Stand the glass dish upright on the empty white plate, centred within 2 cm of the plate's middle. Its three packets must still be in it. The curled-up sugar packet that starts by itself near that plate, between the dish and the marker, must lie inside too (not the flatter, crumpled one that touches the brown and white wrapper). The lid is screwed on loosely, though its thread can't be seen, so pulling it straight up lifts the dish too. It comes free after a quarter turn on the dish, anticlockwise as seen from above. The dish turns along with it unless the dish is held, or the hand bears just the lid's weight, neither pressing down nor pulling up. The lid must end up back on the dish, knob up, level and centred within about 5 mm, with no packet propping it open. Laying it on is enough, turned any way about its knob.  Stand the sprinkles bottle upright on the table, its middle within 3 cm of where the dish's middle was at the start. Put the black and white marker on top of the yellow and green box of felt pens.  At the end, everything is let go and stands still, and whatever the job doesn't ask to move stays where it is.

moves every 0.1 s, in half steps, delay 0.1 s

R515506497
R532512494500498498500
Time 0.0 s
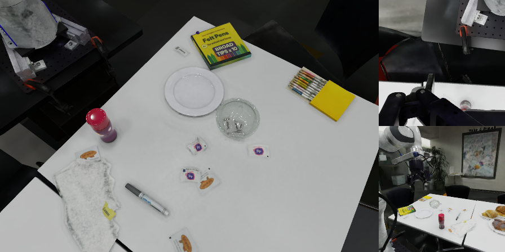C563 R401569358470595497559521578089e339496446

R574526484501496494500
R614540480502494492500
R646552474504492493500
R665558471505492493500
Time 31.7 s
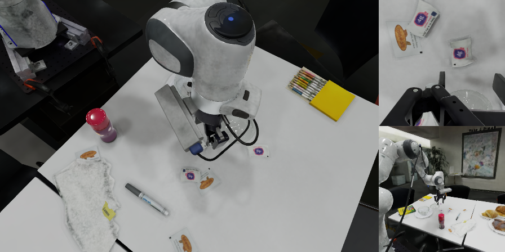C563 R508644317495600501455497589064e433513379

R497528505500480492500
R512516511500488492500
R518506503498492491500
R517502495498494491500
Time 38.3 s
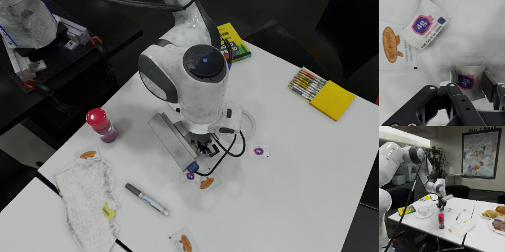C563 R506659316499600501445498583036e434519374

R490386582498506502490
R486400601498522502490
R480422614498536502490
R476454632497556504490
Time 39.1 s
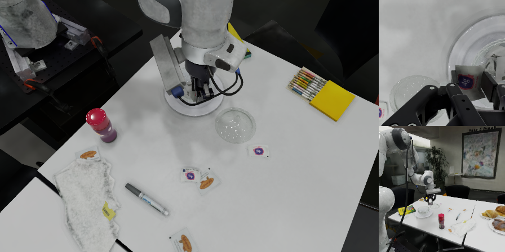C563 R505639349497600503478496597036e427501392

R490524602495564497490
R493546558495544495490
R495564524495528495490
R498572500495516495490
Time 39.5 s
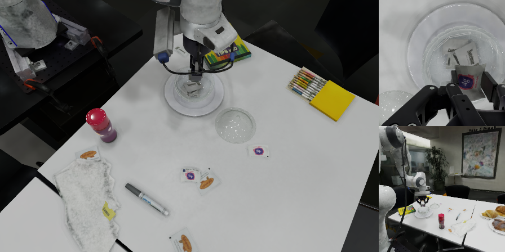C563 R504643366497600504505497600036e427499400

R504576489495510495490
R510564490495508495490
R514552493495506495490
R517534495497504495490
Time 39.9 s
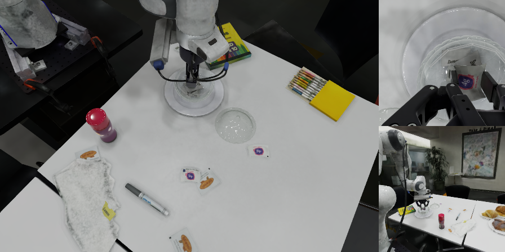C563 R502651365497600503510498600036e430502400

R519520496497504495490
R522512494497504495490
R522510494497504493490
R522510494497504495490
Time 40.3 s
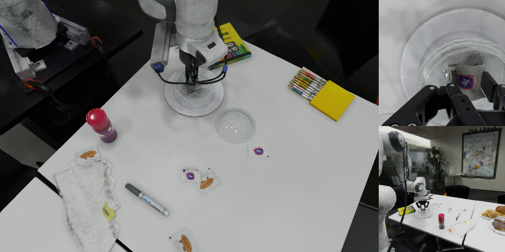C563 R502653365497600502510498600036e431503400

R519512496497504495490
R517512495
R513512496
R507508497
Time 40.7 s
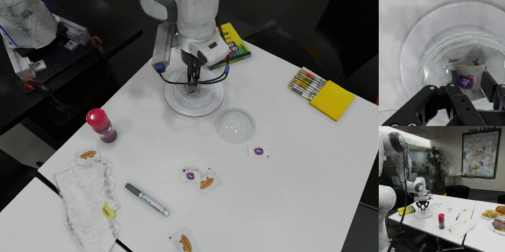C563 R504654365499600502511499599036e432504399

R503504496
hold
R498496500
R498496500
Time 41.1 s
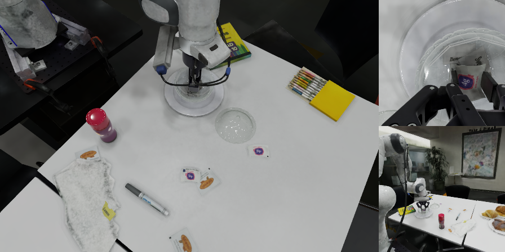C563 R504655365499600501512499599036e433505399

R498496502
R498496502
R498496502
R498496502
R498496502
R496496499
R496496499500500500514
R498496502500500500511
R498496502500500500511
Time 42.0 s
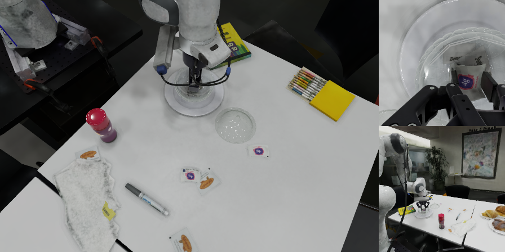C563 R505655365499600501512499599039e433505399

R496496501
R496498501
R496498501
R494500501
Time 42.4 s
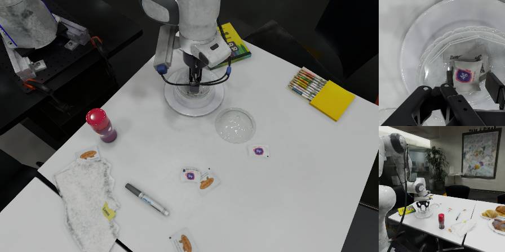C563 R505654365499600501511499599047e433505399

R494500501
R496500501
hold
hold
hold
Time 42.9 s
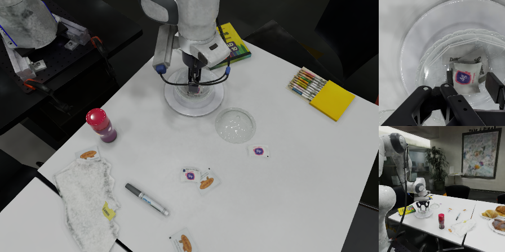C563 R504654365499600501512499599047e432505399

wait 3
R500490500
R500478500
R500450500
R498422500
R506410489
R514406478
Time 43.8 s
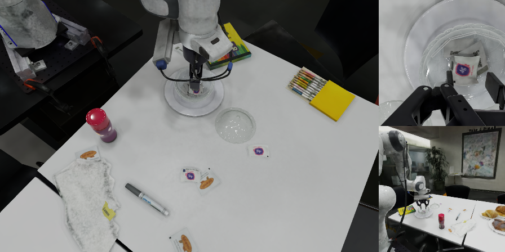C563 R505648364500600501511499599047e430502399

R545430450502500502490
R574456423501500504490
R602482394501498504493
R623504373
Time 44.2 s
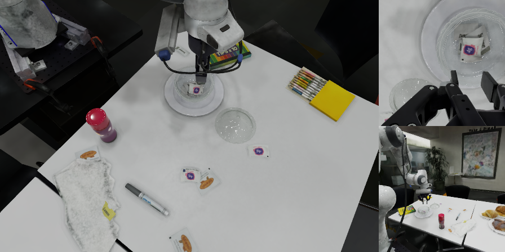C563 R511636358501600501513499599037e426499398

R633524365501496504500
R639534364501494504500
R615552404501494504500
R589564442504494503500
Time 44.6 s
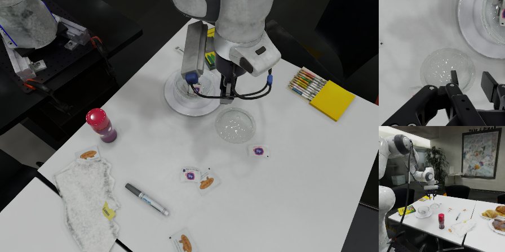C563 R525633338500600500514500599037e434509391

R561558479504494503500
R543544500506494501500
R533526509506494501500
R526514511506494501500
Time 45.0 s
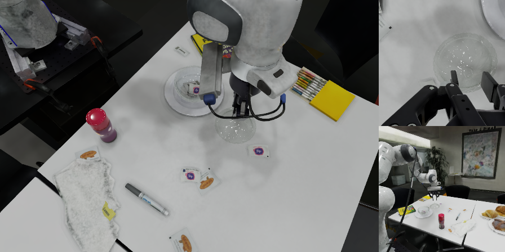C563 R531640332499600499513502599037e440519387

R522510511506496501500
R518512510506496499500
R516514509506496499500
R513512505
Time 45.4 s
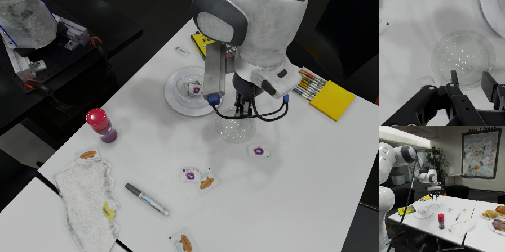C563 R533640333499600500512500599037e441520387

R508508502
R504502499
hold
R500494500
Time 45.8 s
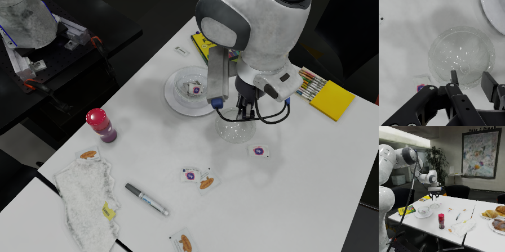C563 R534642333499600501511499599037e442523387

R498494502
R497496504
R495498503
R495498503
R495498503
R495498503
R495498503
R495514503
R495530503
R498542502
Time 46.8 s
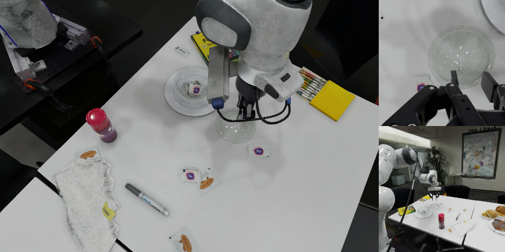C563 R534642333499600502511498599037e442523387

R500552498
R505550495
R510544492
R512532490495500495500
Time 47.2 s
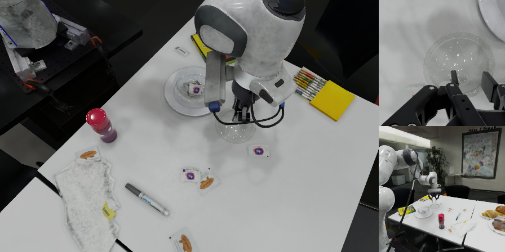C563 R532647335497600503511497599037e443525386

R516520489495500495500
R516512489495500495500
R516510489495500495500
R516508489495500495500
